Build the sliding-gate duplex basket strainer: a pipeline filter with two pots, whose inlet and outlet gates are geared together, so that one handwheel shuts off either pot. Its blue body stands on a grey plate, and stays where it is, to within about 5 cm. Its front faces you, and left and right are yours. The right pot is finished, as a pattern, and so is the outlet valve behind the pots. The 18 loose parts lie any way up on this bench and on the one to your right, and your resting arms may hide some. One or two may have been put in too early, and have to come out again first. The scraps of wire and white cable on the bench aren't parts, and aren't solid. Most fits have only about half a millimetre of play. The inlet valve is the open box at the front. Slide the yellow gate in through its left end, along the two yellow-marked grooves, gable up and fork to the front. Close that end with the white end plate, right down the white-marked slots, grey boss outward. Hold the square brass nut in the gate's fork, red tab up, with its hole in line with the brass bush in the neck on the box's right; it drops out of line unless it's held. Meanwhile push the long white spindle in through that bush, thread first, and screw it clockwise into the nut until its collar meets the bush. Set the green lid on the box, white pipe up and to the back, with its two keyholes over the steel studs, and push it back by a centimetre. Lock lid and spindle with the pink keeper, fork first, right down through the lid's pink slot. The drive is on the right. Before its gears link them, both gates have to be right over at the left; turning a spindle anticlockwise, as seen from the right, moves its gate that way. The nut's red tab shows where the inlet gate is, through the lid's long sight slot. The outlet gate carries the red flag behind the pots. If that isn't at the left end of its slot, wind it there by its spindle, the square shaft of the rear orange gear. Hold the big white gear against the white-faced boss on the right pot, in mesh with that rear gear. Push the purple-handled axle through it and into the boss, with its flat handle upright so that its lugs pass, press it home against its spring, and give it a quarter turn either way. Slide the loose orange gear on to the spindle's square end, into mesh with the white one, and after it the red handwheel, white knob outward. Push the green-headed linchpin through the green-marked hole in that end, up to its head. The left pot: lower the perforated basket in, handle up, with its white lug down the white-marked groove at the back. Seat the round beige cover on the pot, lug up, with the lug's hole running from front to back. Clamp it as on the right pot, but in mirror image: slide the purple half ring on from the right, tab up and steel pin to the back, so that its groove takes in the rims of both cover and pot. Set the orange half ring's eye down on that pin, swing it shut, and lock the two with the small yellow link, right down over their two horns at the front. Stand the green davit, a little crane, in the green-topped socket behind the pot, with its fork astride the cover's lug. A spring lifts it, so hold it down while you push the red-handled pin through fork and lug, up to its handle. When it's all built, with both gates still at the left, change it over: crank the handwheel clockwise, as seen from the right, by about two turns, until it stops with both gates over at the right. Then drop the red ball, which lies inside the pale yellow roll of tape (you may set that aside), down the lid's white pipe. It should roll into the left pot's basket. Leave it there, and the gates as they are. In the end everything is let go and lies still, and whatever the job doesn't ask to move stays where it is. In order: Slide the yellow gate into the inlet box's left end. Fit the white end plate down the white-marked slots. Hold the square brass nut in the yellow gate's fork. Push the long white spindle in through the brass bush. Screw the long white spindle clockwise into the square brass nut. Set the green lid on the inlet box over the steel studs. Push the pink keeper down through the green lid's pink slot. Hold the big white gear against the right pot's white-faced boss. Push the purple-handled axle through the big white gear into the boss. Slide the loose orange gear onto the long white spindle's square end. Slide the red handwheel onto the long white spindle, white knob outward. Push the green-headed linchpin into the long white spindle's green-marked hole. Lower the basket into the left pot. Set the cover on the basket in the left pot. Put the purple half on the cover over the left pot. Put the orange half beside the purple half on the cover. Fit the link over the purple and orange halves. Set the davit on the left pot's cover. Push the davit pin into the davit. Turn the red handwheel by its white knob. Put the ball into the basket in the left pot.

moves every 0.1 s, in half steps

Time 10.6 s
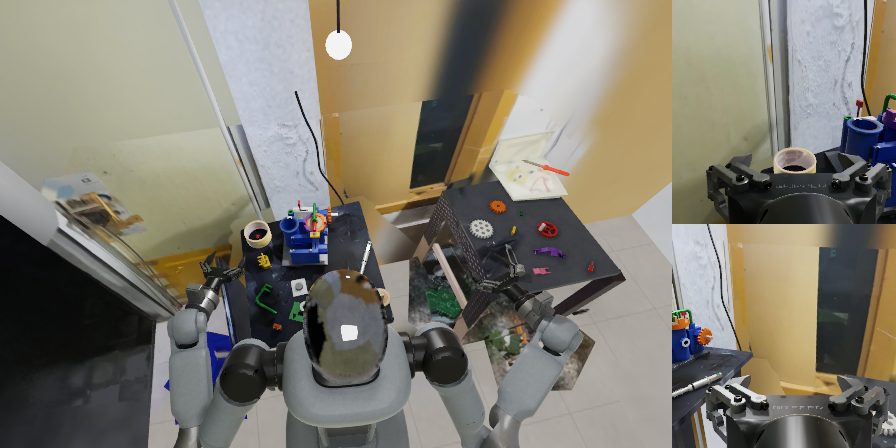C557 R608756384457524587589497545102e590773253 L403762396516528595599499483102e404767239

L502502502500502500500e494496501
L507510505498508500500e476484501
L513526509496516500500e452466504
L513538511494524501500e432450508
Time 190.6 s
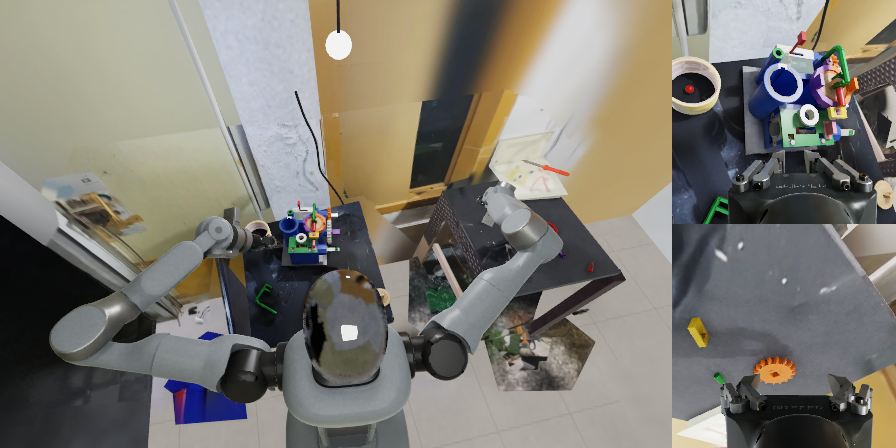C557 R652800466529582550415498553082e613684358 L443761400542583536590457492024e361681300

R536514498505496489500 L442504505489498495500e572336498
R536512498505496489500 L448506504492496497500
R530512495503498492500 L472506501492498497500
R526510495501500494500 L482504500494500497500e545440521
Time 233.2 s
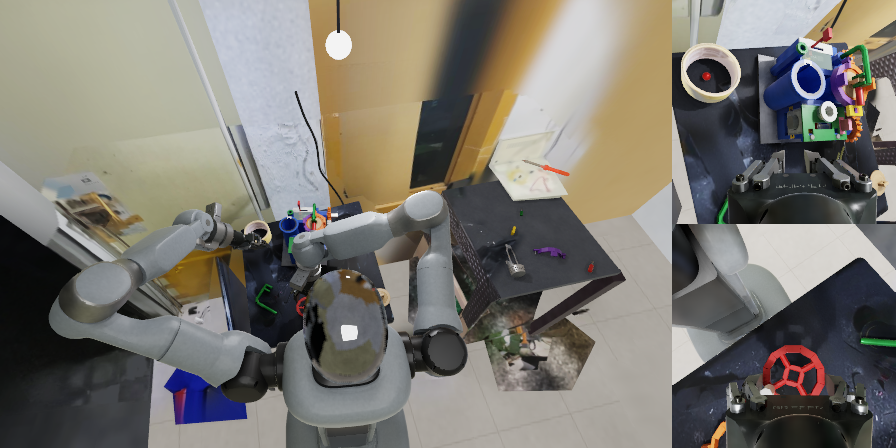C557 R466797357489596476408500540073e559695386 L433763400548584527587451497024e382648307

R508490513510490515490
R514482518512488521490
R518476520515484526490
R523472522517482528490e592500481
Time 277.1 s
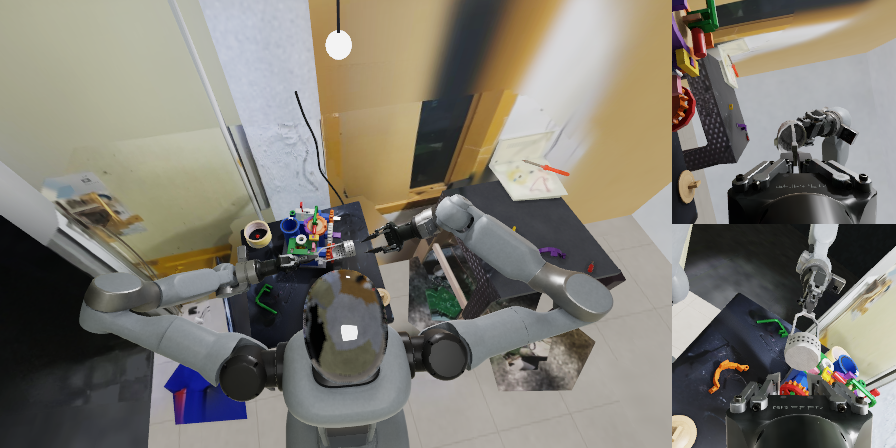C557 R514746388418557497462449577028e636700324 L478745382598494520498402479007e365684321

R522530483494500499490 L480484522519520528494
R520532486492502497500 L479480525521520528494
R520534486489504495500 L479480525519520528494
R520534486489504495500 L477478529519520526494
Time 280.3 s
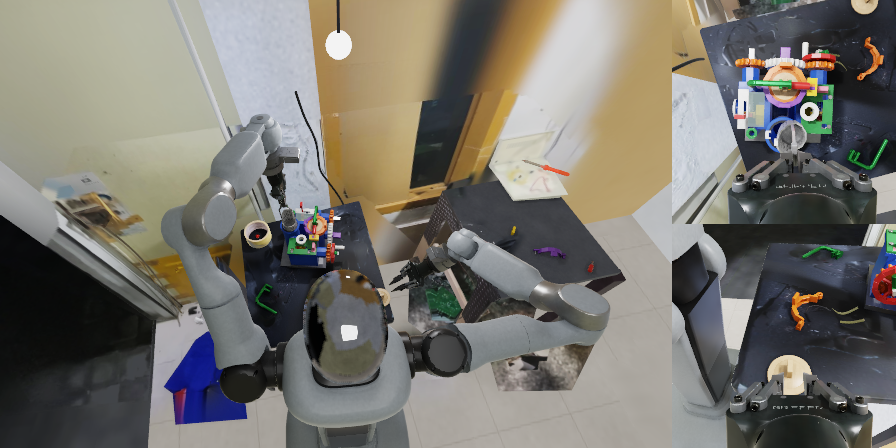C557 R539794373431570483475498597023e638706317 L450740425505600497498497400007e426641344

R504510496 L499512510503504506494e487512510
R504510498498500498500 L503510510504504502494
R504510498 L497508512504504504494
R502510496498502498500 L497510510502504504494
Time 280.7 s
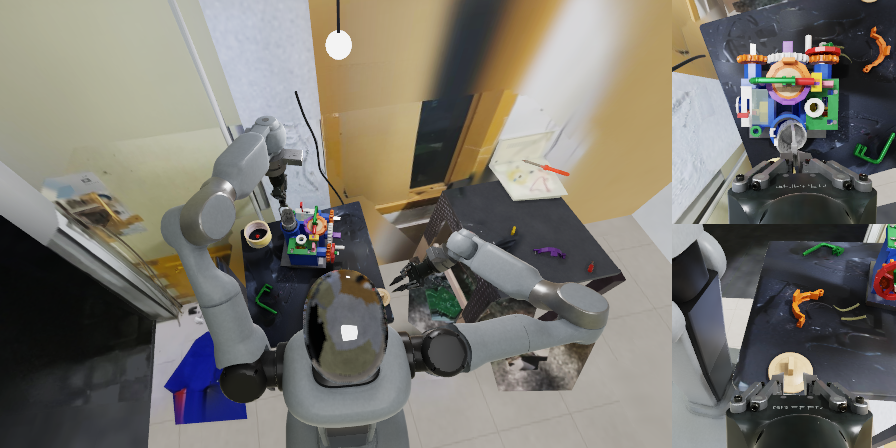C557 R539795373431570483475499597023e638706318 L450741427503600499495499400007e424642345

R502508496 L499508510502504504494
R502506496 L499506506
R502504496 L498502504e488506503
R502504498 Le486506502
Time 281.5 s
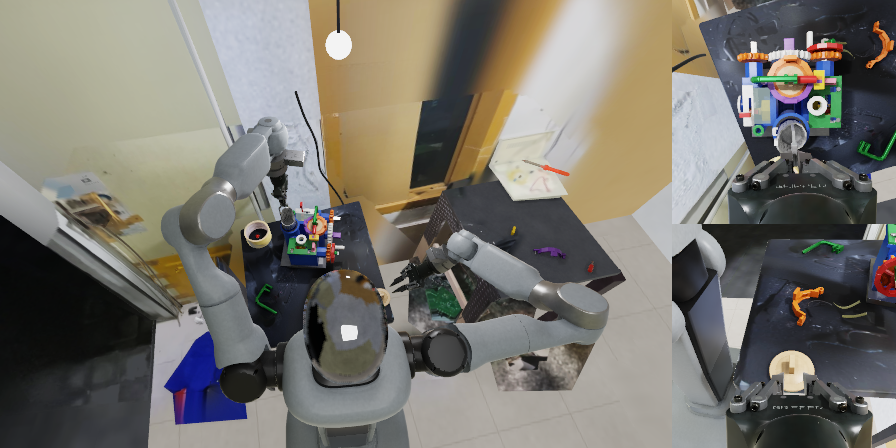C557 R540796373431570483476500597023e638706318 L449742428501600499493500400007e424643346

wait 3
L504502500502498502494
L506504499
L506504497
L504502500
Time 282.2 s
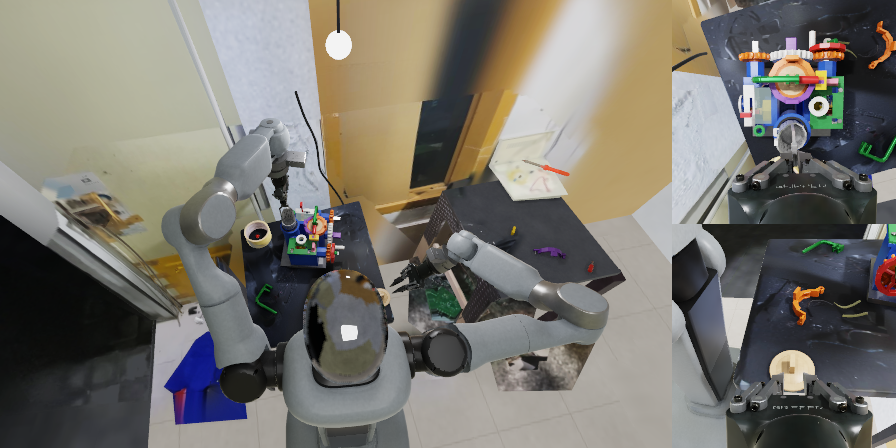C557 R540796373431570483476500597023e638706318 L450743428500600500494500400007e424643346

L502504500
L502506498e484508504
L502508498e483510506
L504508496
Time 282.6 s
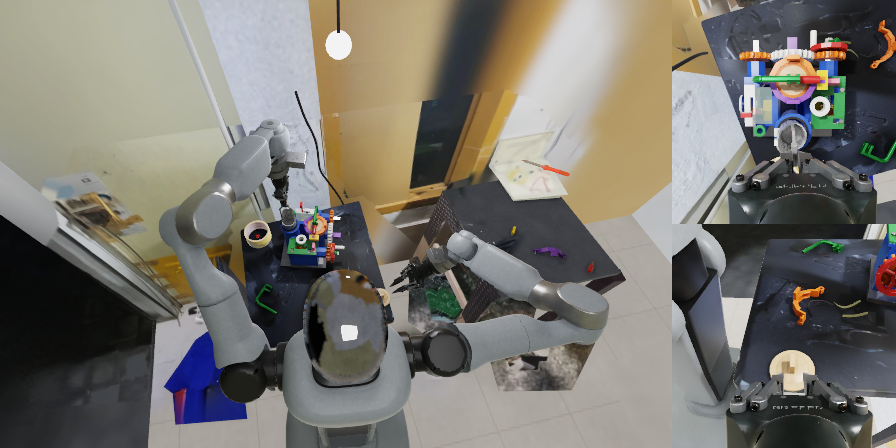C557 R540796373431570483476500597023e638706318 L450744428500600501494501400007e422644346

L502510498
L500514498
L500514498
L500514500
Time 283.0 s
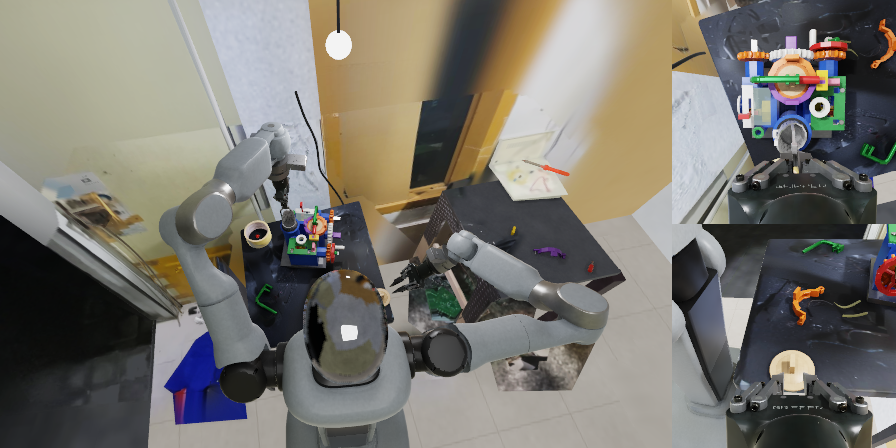C557 R540796373431570483476500597023e638706318 L450746428500600501494501400007e421645347

L500516500
L500514500e487510506
L500514498e485512506
L502514498
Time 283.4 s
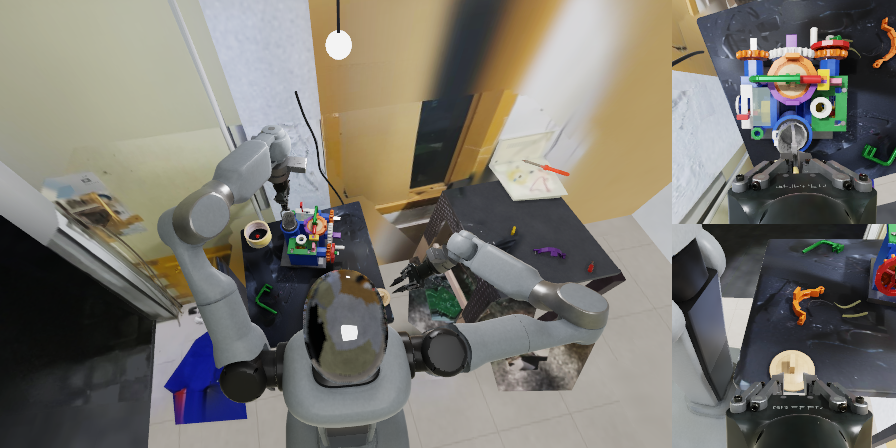C557 R540796373431570483476500597023e638706318 L450749428500600501494501400007e420647348

L502514500
L500514500
L500514500
L500514498
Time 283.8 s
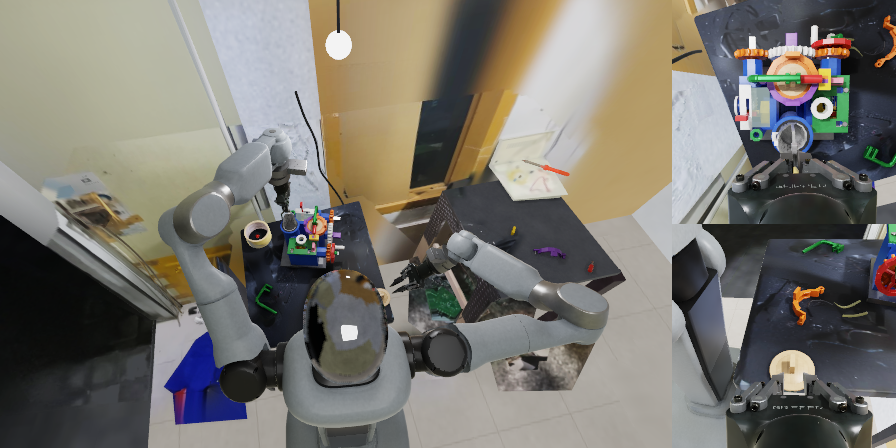C557 R540796373431570483476500597023e638706318 L450752428500600500494501400007e419648349

L500514498
L500516500
L500514500
L500514498
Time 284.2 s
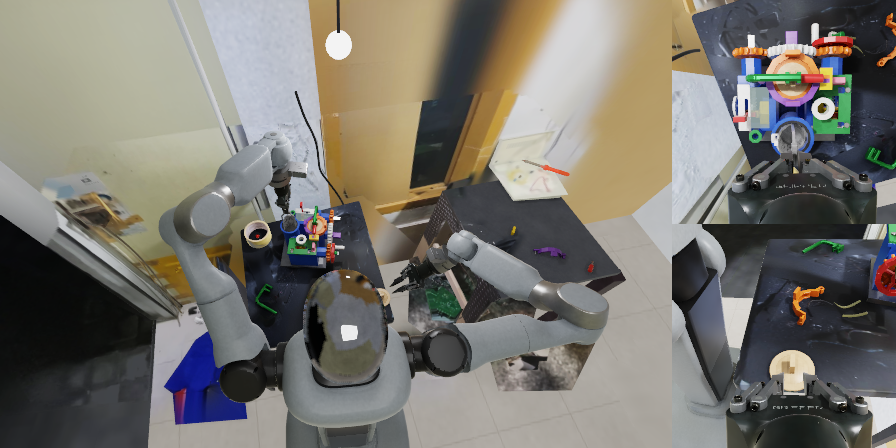C557 R540796373431570483476500597023e638706318 L450754428500600501494501400007e419648350

L500514498e489510505
L500514498e489512507
L502514500
L502516500
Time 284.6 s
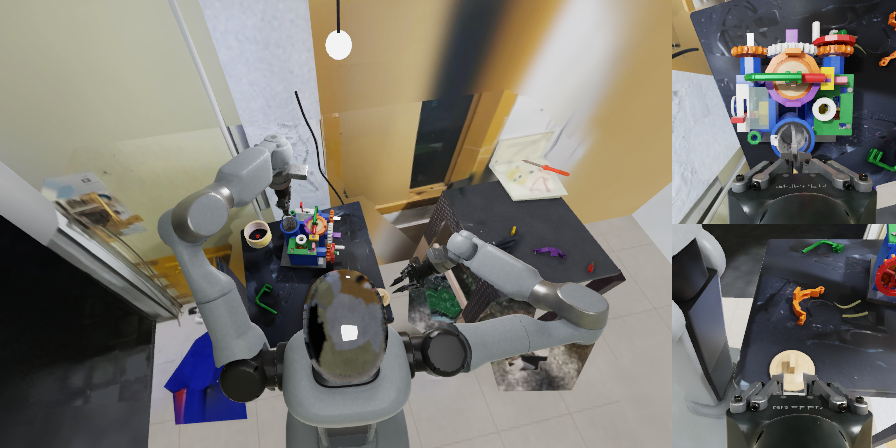C557 R540796373431570483476500597023e638706318 L450757428500600501494501400007e417650350

L500514498
L500514498
L500514500
L500514500
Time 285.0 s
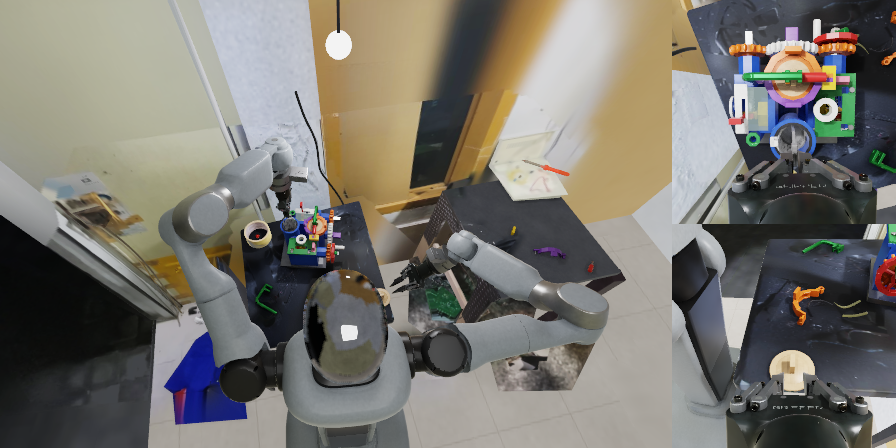C557 R540796373431570483476500597023e638706318 L450759428500600500494500400007e417651351

L500514498
L500516498
L500514498
L500514500
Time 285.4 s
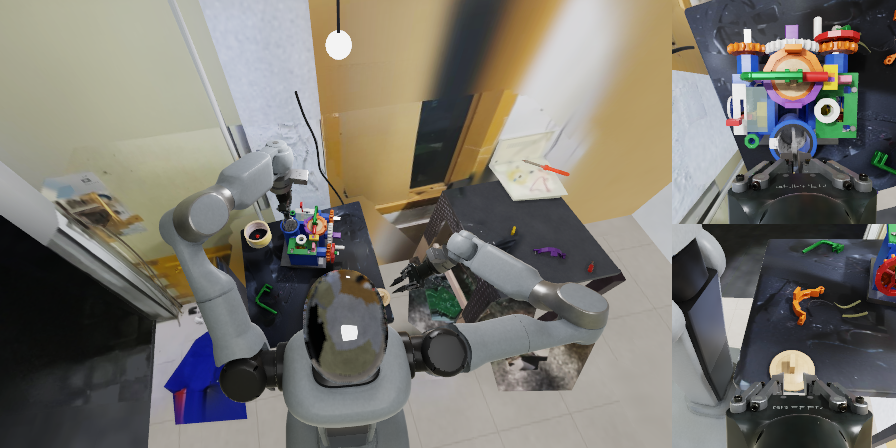C557 R540796373431570483476500597023e638706318 L450762428500600501494501400007e417652352

L500514500
L500514498
L500514498
L500516498
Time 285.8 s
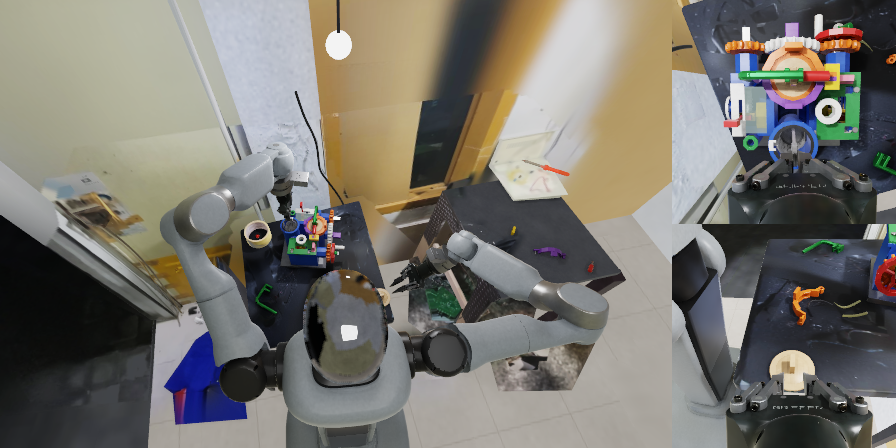C557 R540796373431570483476500597023e638706318 L450765428500600501494501400007e417653353

L500514498
L500514500e491512507
L500516500e491514507
L500514498
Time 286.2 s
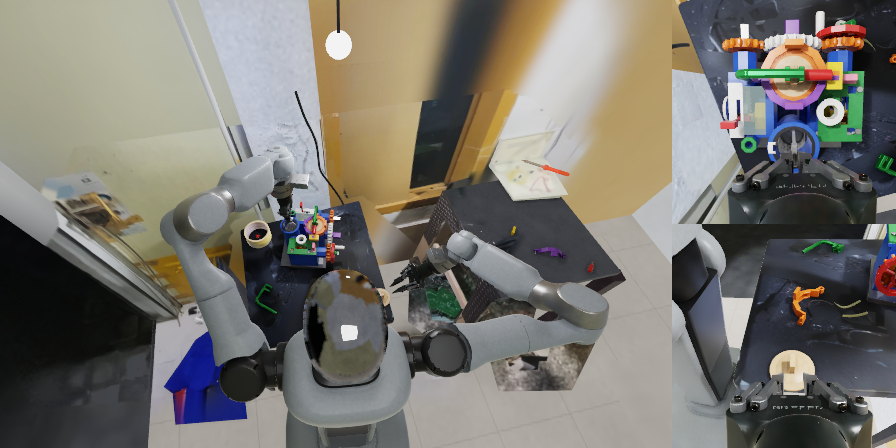C557 R540796373431570483476500597023e638706318 L450767428500600500494500400007e415655354

L500512498
L500514500
L500514498
L500514498
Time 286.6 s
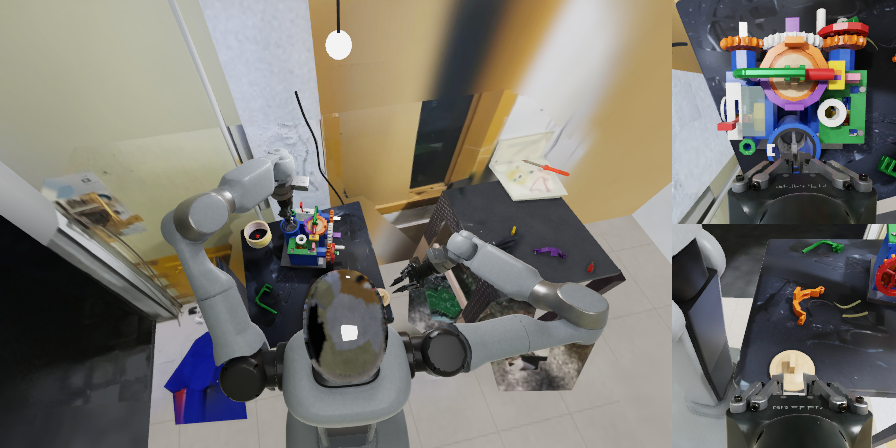C557 R540796373431570483476500597023e638706318 L450770428500600501494501400007e415656355

L500514498
L500514498
L500514500
L500516500
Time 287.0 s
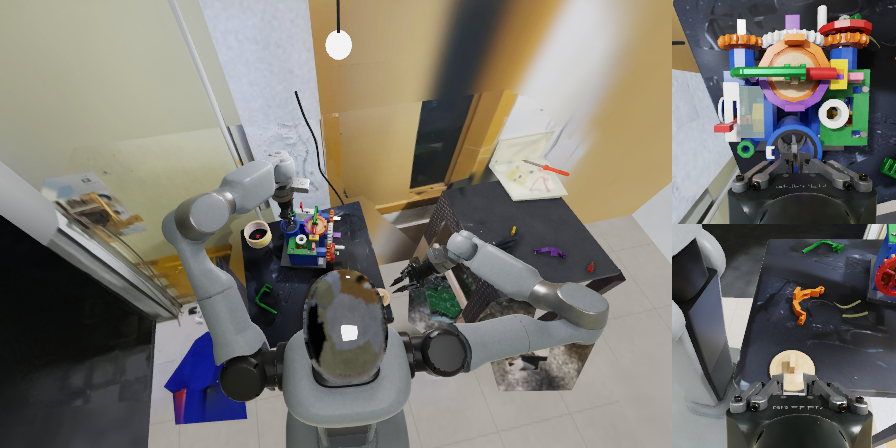C557 R540796373431570483476500597023e638706318 L450773428500600501494501400007e415657355

L500514498
L500514498
L500516498
L500514498
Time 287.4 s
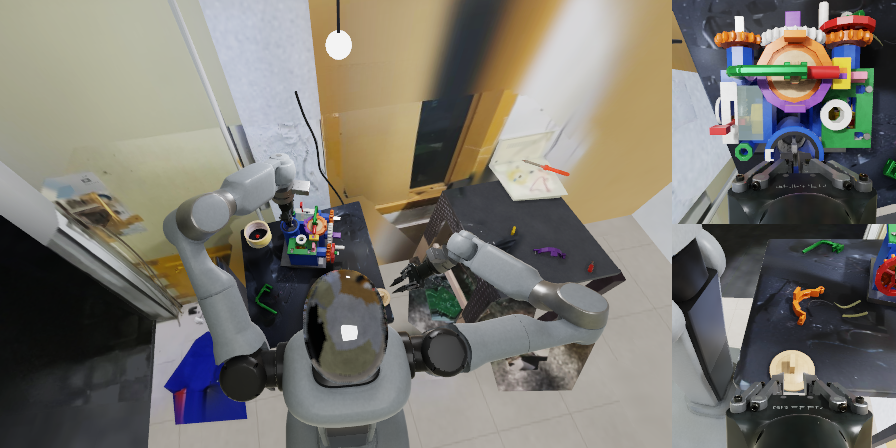C557 R540796373431570483476500597023e638706318 L450775428500600501494501400007e415658356

L500510498
L500508500
L500508498
L500508500
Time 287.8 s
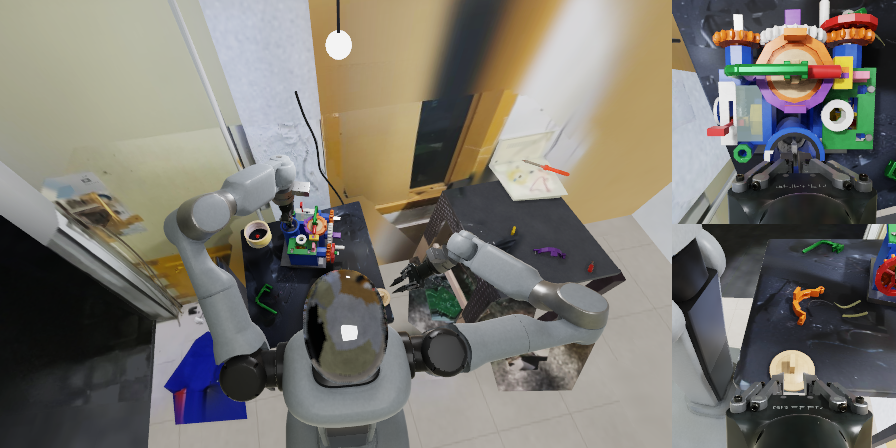C557 R540796373431570483476500597023e638706318 L450777428500600501494501400007e415659357

L500506498
hold
hold
hold
R481520494500504502500
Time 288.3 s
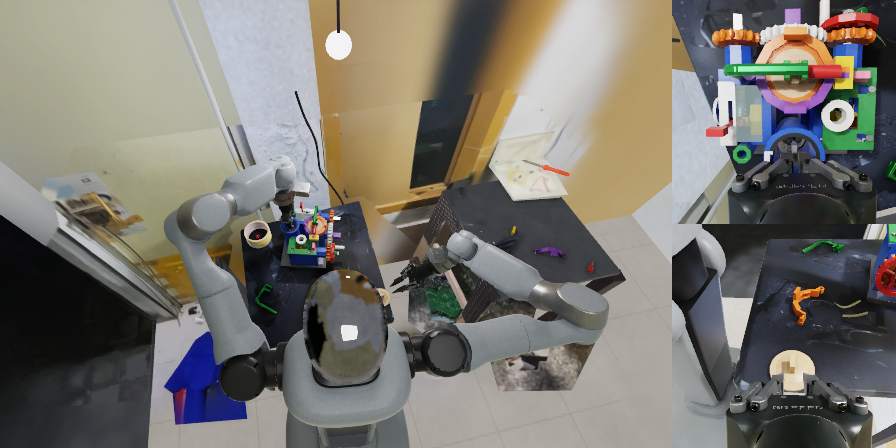C557 R539796373431570484477499597023e638707318 L450777428500600501494501400007e415659357

R462540488500510504500
R457542477
R463534480
R475522489
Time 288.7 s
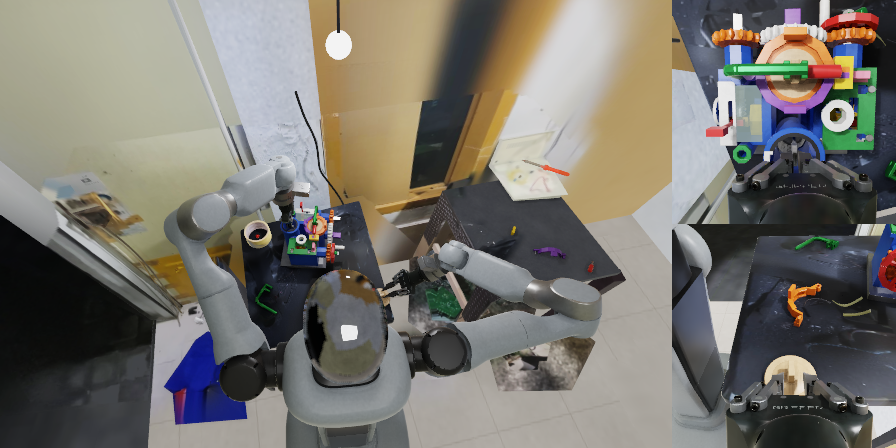C557 R533803372429569487481499598023e637707322 L450777428500600501494501400007e415659357

R485516492
R491508495
R494504497
R496502498500498500478
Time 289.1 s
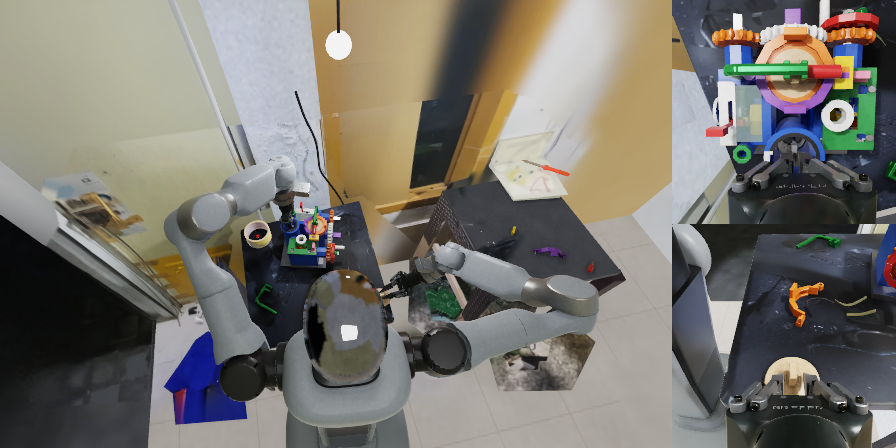C557 R531805371429569486480499598018e637707324 L450777428500600501494501400007e415659357

R498502496498498500478
R500502498498500500488
R500502498500500498494
R500502498500500498494
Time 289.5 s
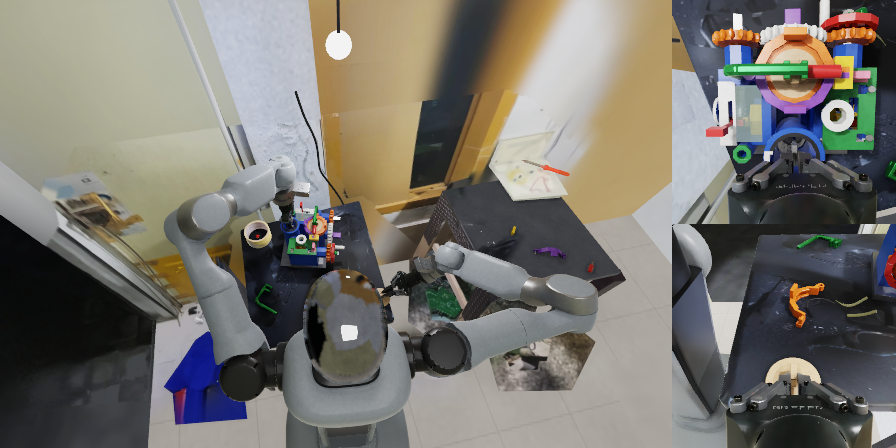C557 R530805371429569486480500598008e637707325 L450777428500600501494501400007e415659357

R500502498500500500494
R500492498
R500484498
R498444498
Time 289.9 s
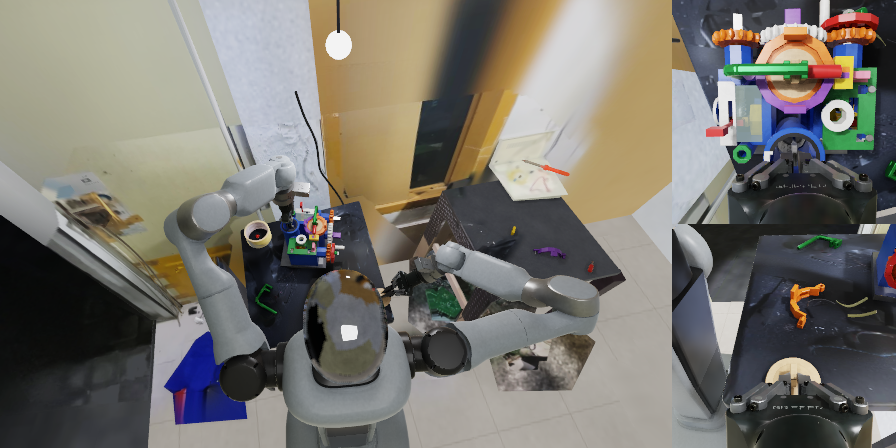C557 R531803370430569485480501598008e637707323 L450777428500600501494501400007e415659357

R498408500
R494434505
R494476505
hold
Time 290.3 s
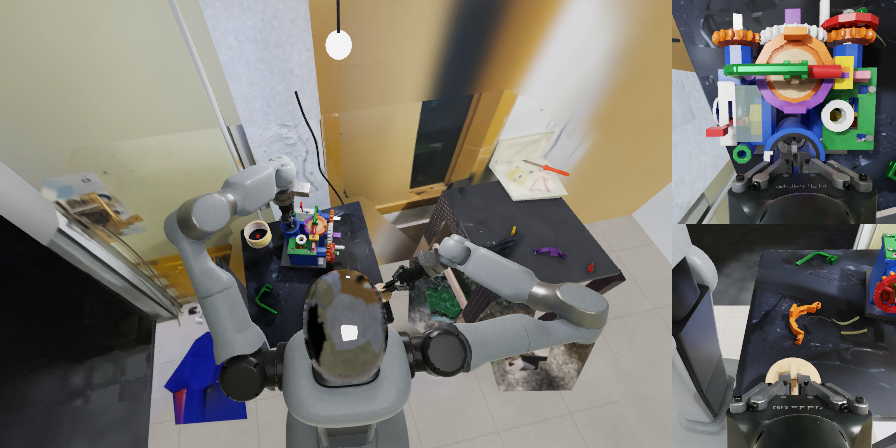C557 R531793370429569486480500598008e638706318 L450777428500600501494501400007e415659357

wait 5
L500502500500500500514
L500502500500500500511
L500500498500500500508
hold
